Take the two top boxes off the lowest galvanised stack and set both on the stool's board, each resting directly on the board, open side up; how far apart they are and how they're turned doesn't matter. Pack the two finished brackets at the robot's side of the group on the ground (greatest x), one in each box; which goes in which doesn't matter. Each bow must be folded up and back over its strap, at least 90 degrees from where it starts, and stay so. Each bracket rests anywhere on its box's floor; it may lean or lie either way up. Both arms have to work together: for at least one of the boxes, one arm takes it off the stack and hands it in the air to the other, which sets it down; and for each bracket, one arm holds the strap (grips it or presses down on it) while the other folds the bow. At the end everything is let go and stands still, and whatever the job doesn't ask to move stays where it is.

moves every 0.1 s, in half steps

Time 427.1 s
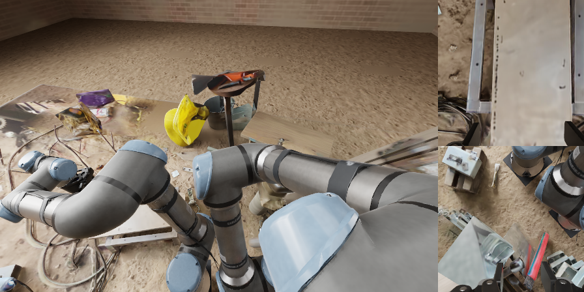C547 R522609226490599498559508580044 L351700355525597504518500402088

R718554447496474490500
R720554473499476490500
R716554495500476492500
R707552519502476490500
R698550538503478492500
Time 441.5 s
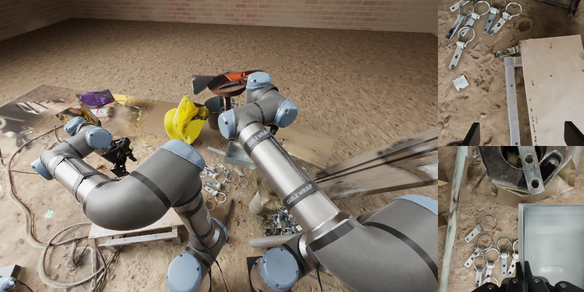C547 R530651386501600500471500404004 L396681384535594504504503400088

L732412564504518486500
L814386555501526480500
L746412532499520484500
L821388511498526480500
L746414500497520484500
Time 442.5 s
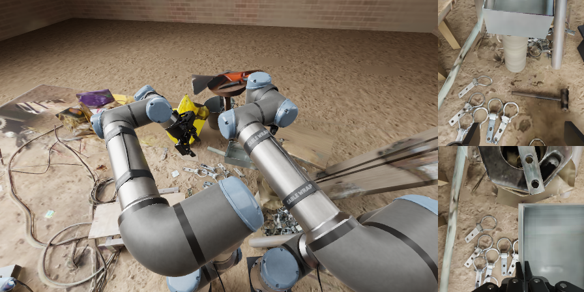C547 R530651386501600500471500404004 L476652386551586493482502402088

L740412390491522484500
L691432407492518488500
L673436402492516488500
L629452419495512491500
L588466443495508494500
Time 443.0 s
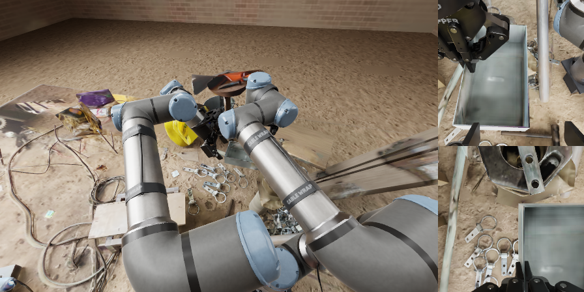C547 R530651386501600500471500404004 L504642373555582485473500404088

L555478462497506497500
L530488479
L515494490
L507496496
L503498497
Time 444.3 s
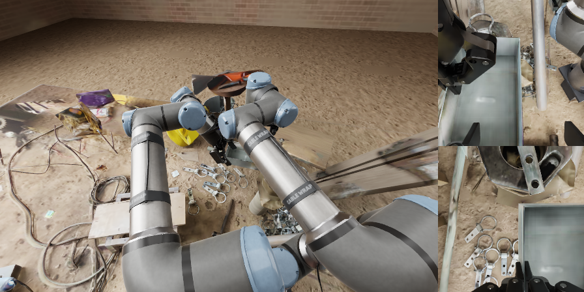C547 R530651386501600500471500404004 L512647368556581483471499404088

L509530498
L504514499
L503508500
hold
hold
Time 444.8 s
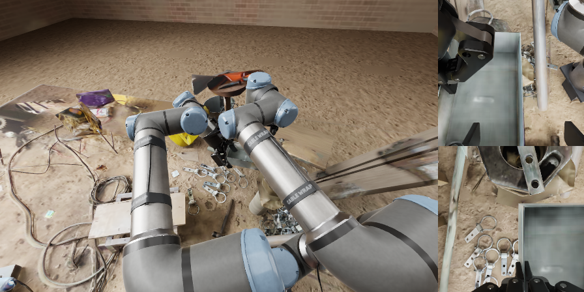C547 R530651386501600500471500404004 L513650368556581483471499404088

hold
L500498500500500500460
L500496500500500500460
L500496500500500500460
hold
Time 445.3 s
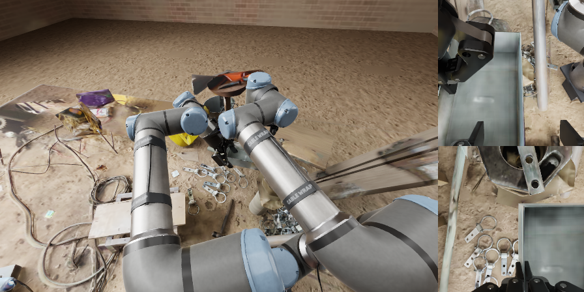C547 R530651386501600500471500404004 L513650368556581483471499404073

L500496500500500500460
L500498500500500500460
L500498500500500500460
L500498500500500500460
L499498501500500500460
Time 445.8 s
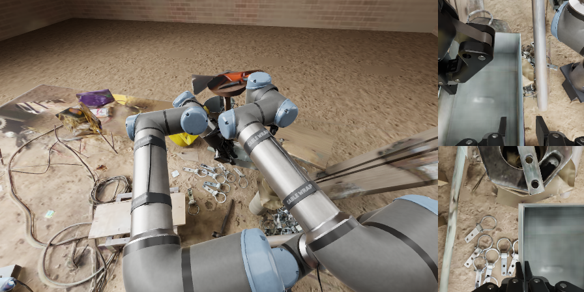C547 R530651386501600500471500404004 L513649368556581483471499404027

L499500501500500500466
L499500501500500500481
L500500500500500500492
L500502500500500500493
hold
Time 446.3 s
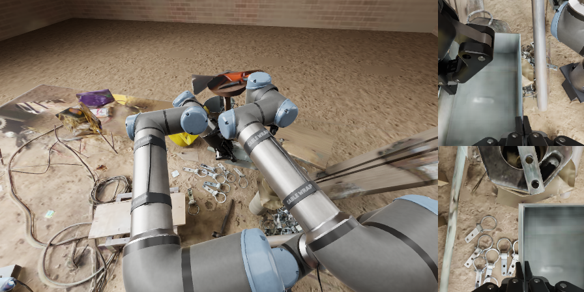C547 R530651386501600500471500404004 L513649368556581483471499404004

hold
R500500500500500500540
R500500500500500500540
R500500500500500500540
R500500500500500500540
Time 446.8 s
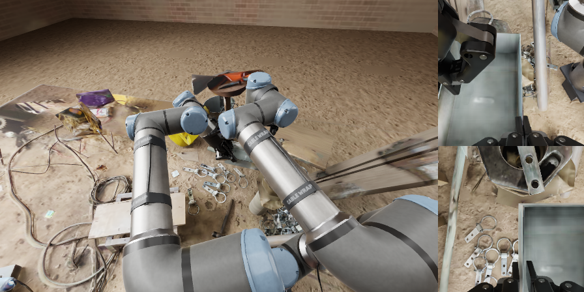C547 R530651386501600500471500404020 L513649368556581483471499404004

R506472497500500500532
R510444496500500500516
R523404477500508500500
R532374458500518500500
R544362429500534500500
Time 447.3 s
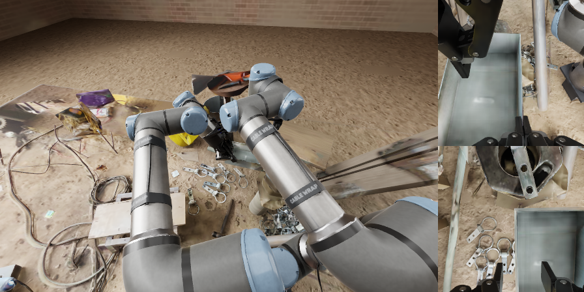C547 R532642384501600500469500405044 L513650368556581483471499404004

R554358404500546500500
R544392418500540500500
R548396406500544500500
R550394399500548500500
R555386387500554500500
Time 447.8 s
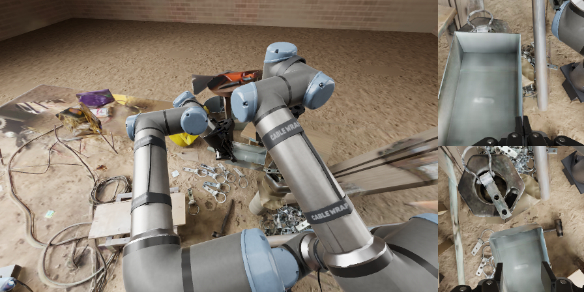C547 R538625372501600500450500413044 L513650368556581483471499404004

R560376374500560500500
R547404402500548500500
R542414412501542501500
R537424421501538501500
R527444441500528500500
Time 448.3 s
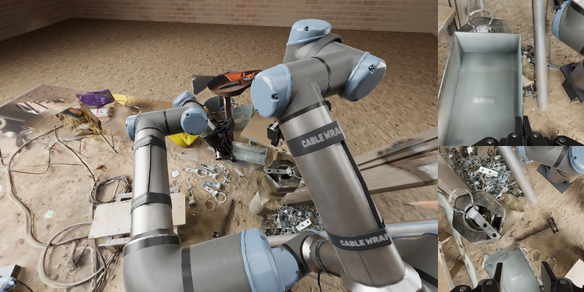C547 R546609355500600500428500430044 L513650368556581483471499404004

R518460460500518500500
R511478477500510500500
R506488489
R503494495
R501496499
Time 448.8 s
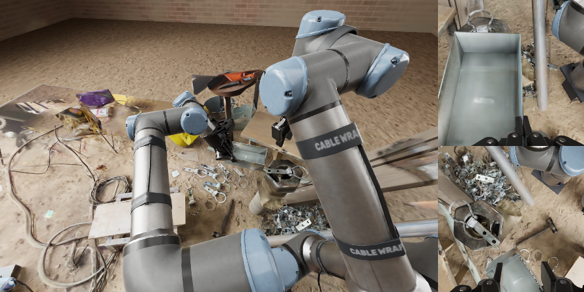C547 R548605352500600500424500435044 L513650368556581483471499404004

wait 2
L488504508
L459516529500496500497
L412536557501492501497
L351562588501486504497
L283590608501482504497
L312576590501484504497
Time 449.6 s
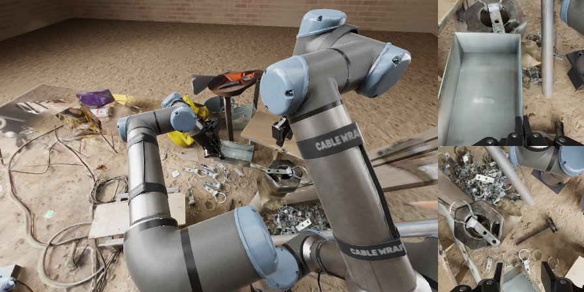C547 R548605351500600500424500435044 L497656378556582486476500403004

L261598587501480504497
L317574559500486503497
L256600554500482503497
L310578536500486503497
L241608522500482503497
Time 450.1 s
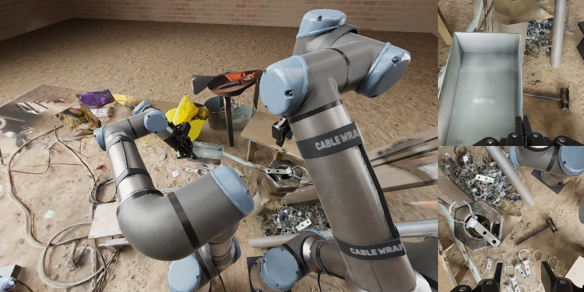C547 R548605352500600500424500435044 L465669388555583491485499401004

L298586511500486503497
L232618488499482501497
L291592483500486500497
L231624451500480500497
L293596454500486500497
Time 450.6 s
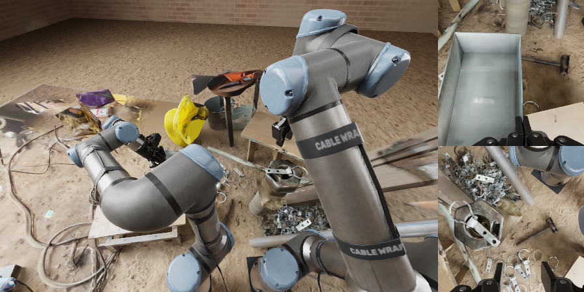C547 R548605352500600500424500435044 L430684387555583496493499400004

L243626416499482499497
L306598427499486499497
L267626386499482499497
L325598407499486499497
L295622367500484497497
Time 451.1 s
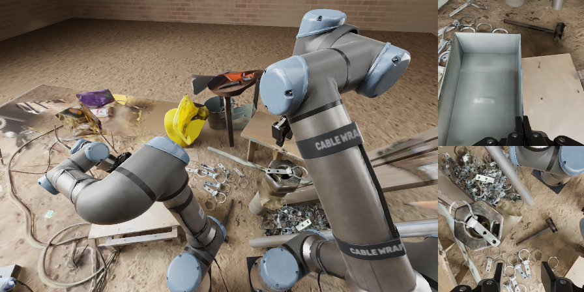C547 R548605352500600500424500435044 L397701374556583500502499400004

L347594392500488497497
L330614357502484496497
L330624333502484496497
L365600361502486496497
L374602353502486496497
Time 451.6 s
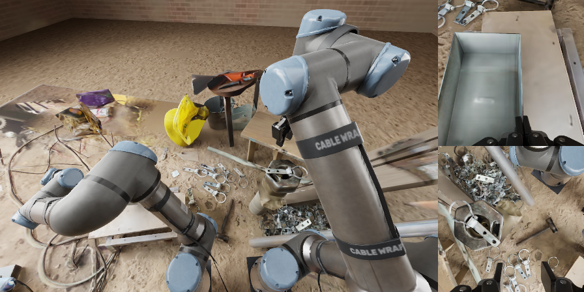C547 R548605352500600500424500435044 L372717354557582505509499400004

L397590364502488496497
L420574386500490497497
L447552419500494497497
L469532450
L484518474
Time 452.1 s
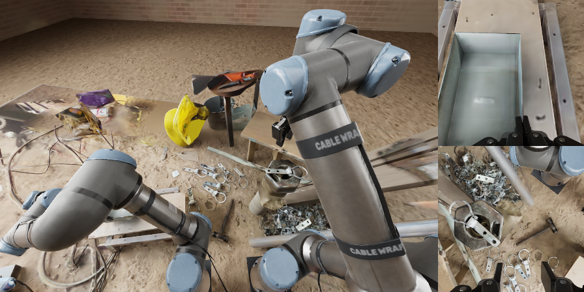C547 R548605352500600500424500435044 L361726339558581508514499401004

L492510488
L496506493
L497504497
hold
hold
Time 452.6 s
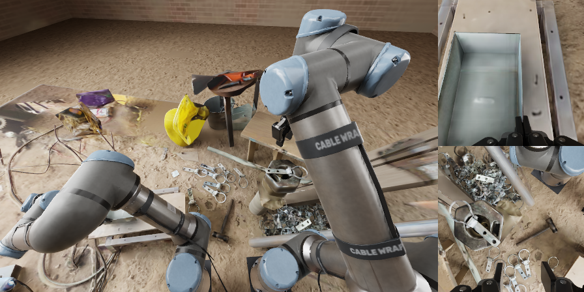C547 R548605352500600500424500435044 L360727337558581508514499401004

L501508501
L501516501
L501520501
L504524502
L504522502
L504518502
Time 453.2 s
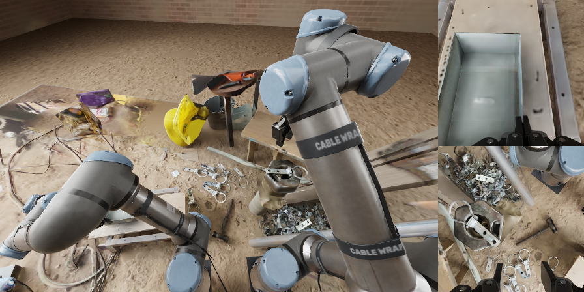C547 R548605352500600500424500435044 L359730337558581508514499401004

L503512500500500500532
L503508500500500500532
L503504500500500500532
L504502502500500500532
L497486500500500500535
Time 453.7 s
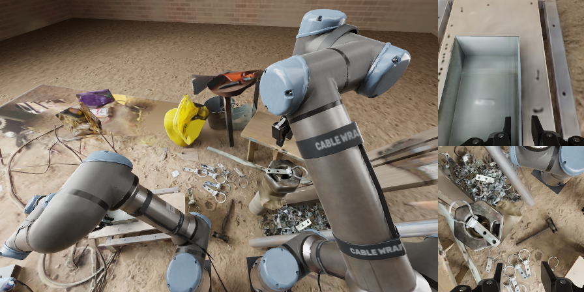C547 R548605352500600500424500435044 L360731337558581508514499401030

L492470500500500500519
L483442499500500500508
L473416497500500500508
L470410497500500500505
L473412497
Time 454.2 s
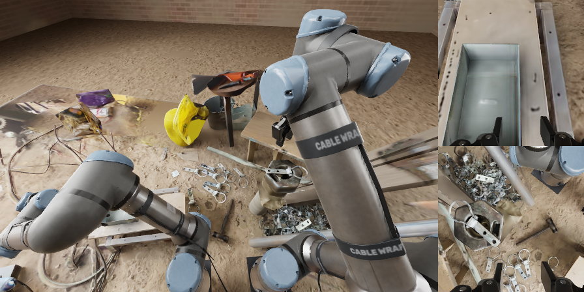C547 R548605352500600500424500435044 L357723337558581508514499401044

L479434497
L487456498
L494474500
L497486500
L499492501
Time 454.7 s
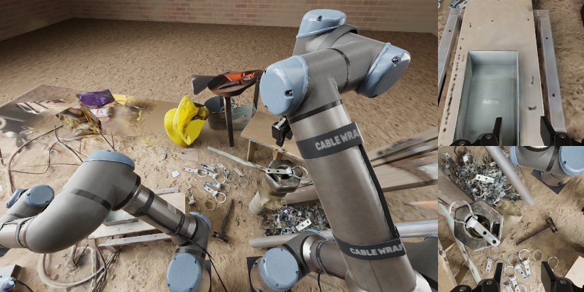C547 R548605352500600500424500435044 L355717337559581508514499401044

L499494501
L500494500
L500496500
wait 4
R504502499500502500500
R514502498500508500500
R529504496500514500500
R549508491500524500500
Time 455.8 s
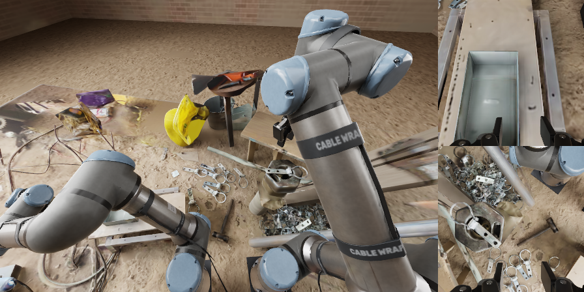C547 R550605351500600500423500437044 L355716337558581508514499401044

R569510487500534500500
R590512481500544500500
R609516472500554500500
R625518460500564500500
R638520447500572500500
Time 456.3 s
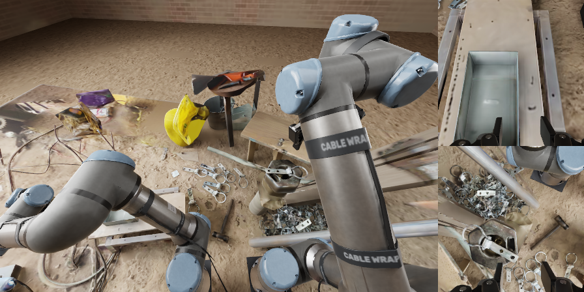C547 R564607348500600500410500457044 L355717337558581508514499401044

R647522430500580500500
R654524414500588500500
R655526394500594500500
R654528376500598500500
R646530357500602500500
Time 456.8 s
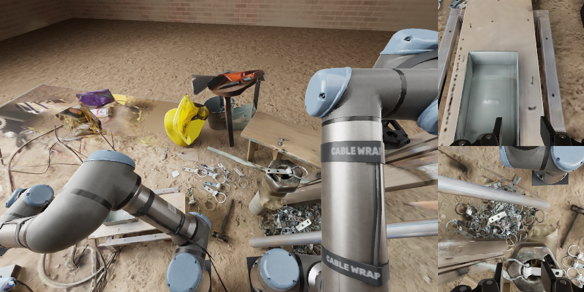C547 R587611335500600500400500501044 L355717337558581508514499401044

R637532341500606500500
R622532324500608500500
R607534311500610500500
R586534300500612500500
R567534293500612500500
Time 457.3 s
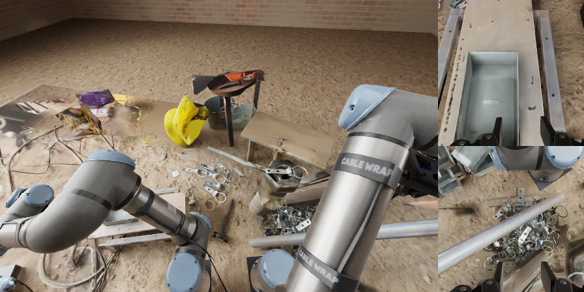C547 R605615308500600500416500555044 L355717337558581508514499401044

R546534290500612500500
R525534290500610500500
R505534295500608500500
R484534302500606500500
R468532314500602500500
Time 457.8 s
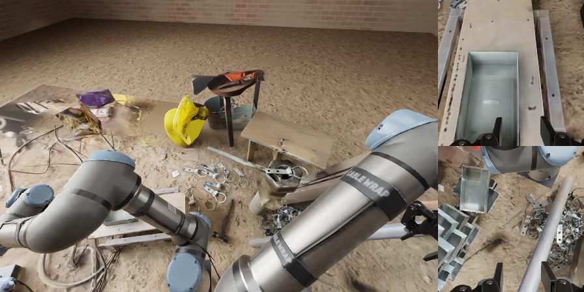C547 R609620277500600500460500591044 L355717337558581508514499401044

R455532326500596500500
R444530341500592500500
R436528356500584500500
R433526374500578500500
R432524391500570500500
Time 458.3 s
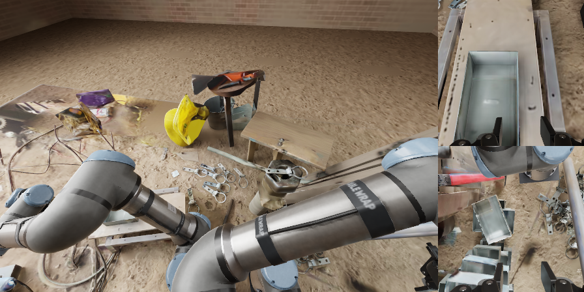C547 R601625254500600500505500600044 L355717337558581508514499401044

R437520409500560500500
R445518426500550500500
R455514444500540500500
R465510461500528500500
R479506476500518500500
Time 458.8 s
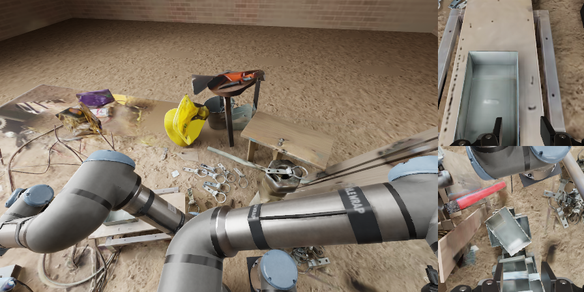C547 R593627243500600500530500595044 L355717337558581508514499401044

R488504487500510500500
R493502493
R497502497
hold
hold
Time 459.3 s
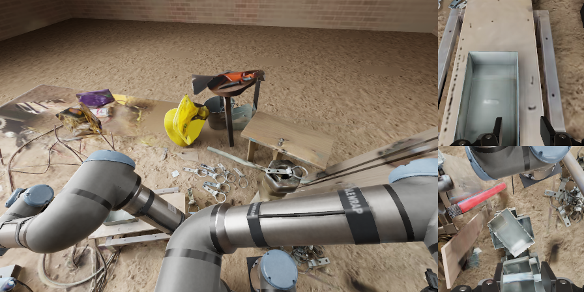C547 R592627242500600500533500594044 L355717337558581508514499401044

hold
R501510499500498500500
R510538499500490500500
R520578498500480500500
R528628499500466500500
R533680500500454500500
R531726502500444500500
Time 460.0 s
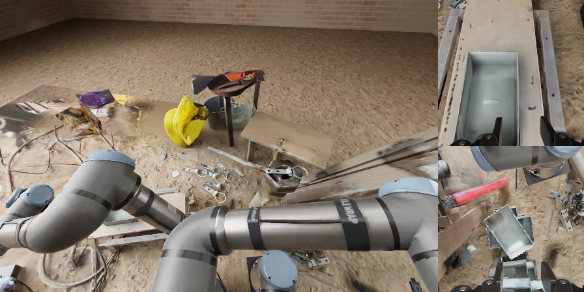C547 R595641242500600500521500598044 L355717337558581508514499401044

R520760504500436500500
R511710503500448500500
R497722505500446500500
R483728508500446500500
R471740510500444500500
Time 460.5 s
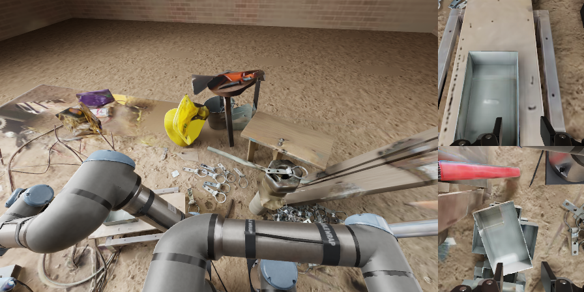C547 R596676242500600500492500600044 L355717337558581508514499401044

R461736511500444500500
R457710509500450500500
R463660506500462500500
R471606504500474500500
R483562502500484500500
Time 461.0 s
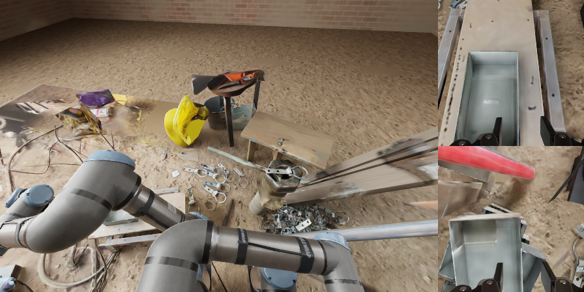C547 R591704243500600500469500595044 L355717337558581508514499401044

R491532502500492500500
R496514501
R499506501
hold
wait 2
R500512500500500500490
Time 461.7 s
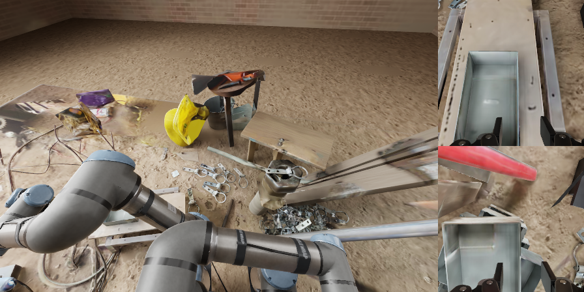C547 R590707243500600500467500594044 L355717337558581508514499401044

R501522499500500500490
R501532499500500500490
R501540499
R501542499500500500495
R501544499
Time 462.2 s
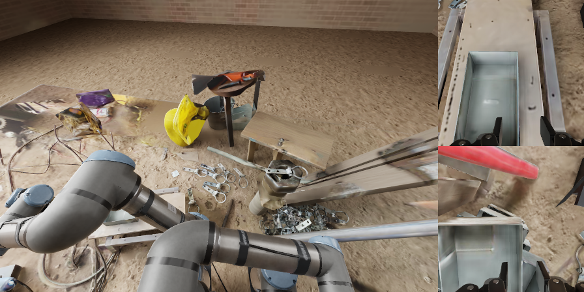C547 R591712243500600500467500594034 L355717337558581508514499401044

R501542499
R500538500
R500530500
R500522500
R500514500500500500466
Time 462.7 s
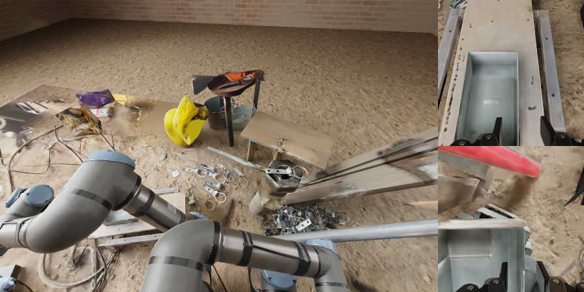C547 R591717243501600500467500594034 L355717337558581508514499401044

R500508500500500500466
R500504500501500501466
hold
R500502500501500501475
R500500500500500500490
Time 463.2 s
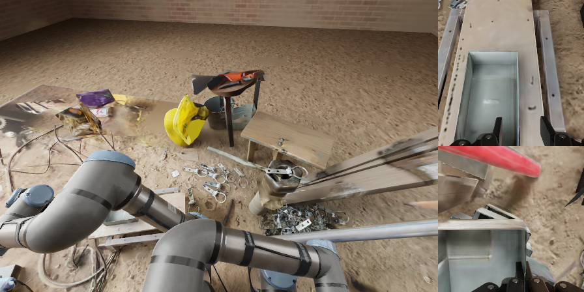C547 R591718243500600500467500594004 L355717337558581508514499401044

R496472504
R490446509
R486404529500498500500
R483372550500496500496
R489354574500482500496
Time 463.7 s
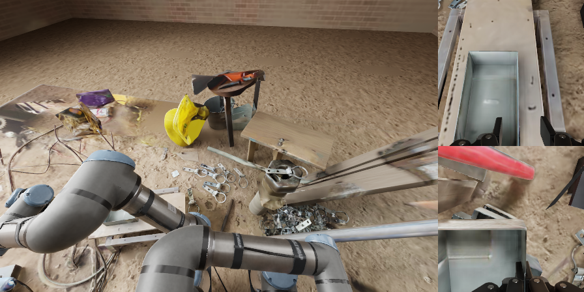C547 R590708247500600500466500594004 L355717337558581508514499401044

R496346595500470500496
R497382578500472500496
R505390584500462500496
R512394589500454500496
R518390599500446500496
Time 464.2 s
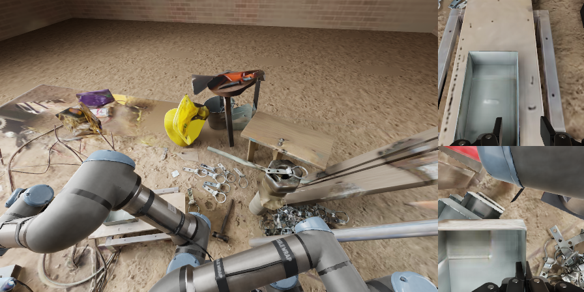C547 R590690260500600500450500587004 L355717337558581508514499401044

R522386609500438500496
R523384613500436500496
R525382615500434500496
R526382616500434500496
R526382616500432500496
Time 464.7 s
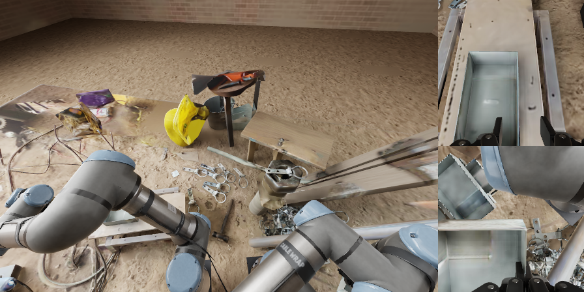C547 R594672276500600500424500565004 L355717337558581508514499401044

R525382618500432500496
R526382619500432500496
R526382619500432500496
R526382619500432500496
R527382618500432500496
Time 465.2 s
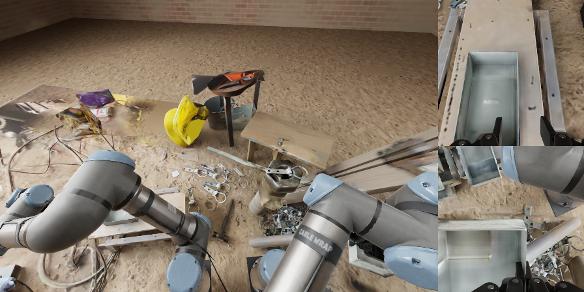C547 R598655294500600500406500535004 L355717337558581508514499401044

R527382618500432500496
R525394606500438500496
R521404596500446500496
R516432569500462500496
R510456544500476500496
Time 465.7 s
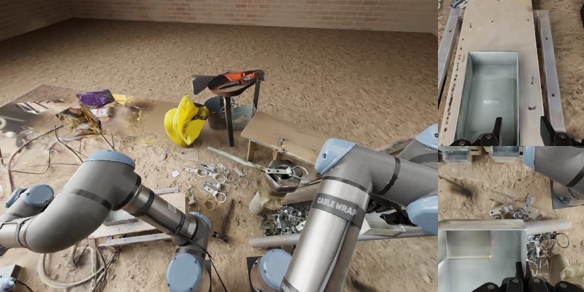C547 R602640309500600500400500505004 L355717337558581508514499401044

R506476524500486500496
R504488513500494500496
R501494507
R501496504
hold
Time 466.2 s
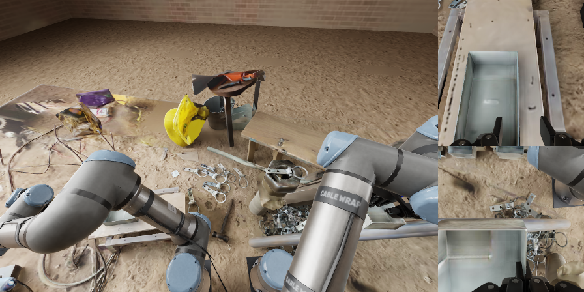C547 R602638311500600500400500501004 L355717337558581508514499401044

hold
R499498511500496500496
R496500538500486500496
R488504580500468500496
R473508632500450500496
R450512681500430500496
R418518723500414500496
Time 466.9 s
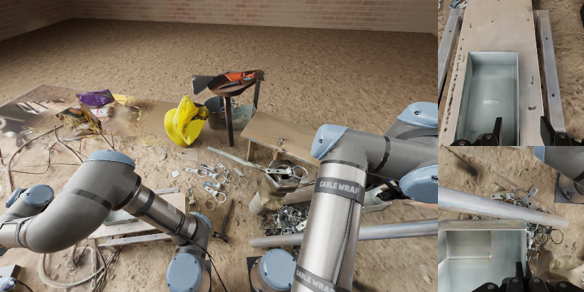C547 R600639325500600500402500482004 L355717337558581508514499401044

R377526752500400500496
R391522702500420500496
R354528706500414500496
R316532702500408500496
R345526657500426500496
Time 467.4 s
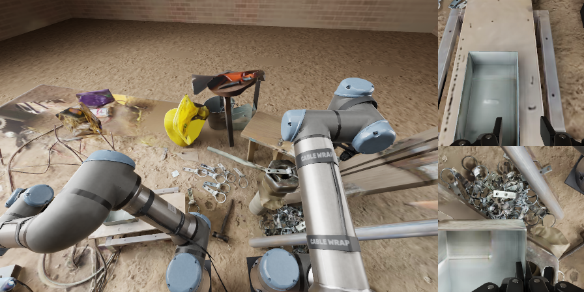C547 R581642358500600500420500440004 L355717337558581508514499401044

R308532658500420500496
R282536646500416500496
R321530612500434500496
R302534599500432500496
R301534581500436500496
